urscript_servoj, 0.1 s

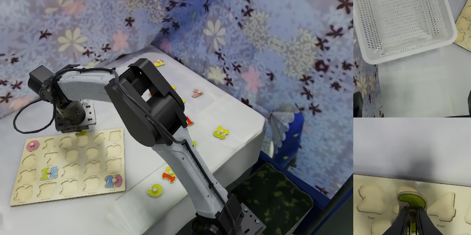R joints 19 127 103 -50 13 40, 478 -102 64, 34 -11 -93, -37 -93 -2, 10. L joints 13 76 98 -85 6 11, 267 275 313, 48 1 -88, 1 -100 0, 98. Camera -130 6 707, 54 -41 -74, -61 -80 0
servoj([0.3325, 2.2088, 1.8047, -0.8784, 0.2211, 0.6909]) # right
rq_move(230) # right
servoj([0.2282, 1.3179, 1.7149, -1.4755, 0.1049, 0.2002]) # left
rq_move(0) # left

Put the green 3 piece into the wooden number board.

servoj([0.3448, 2.2575, 1.8258, -0.8745, 0.2536, 0.7041]) # right
rq_move(255) # right
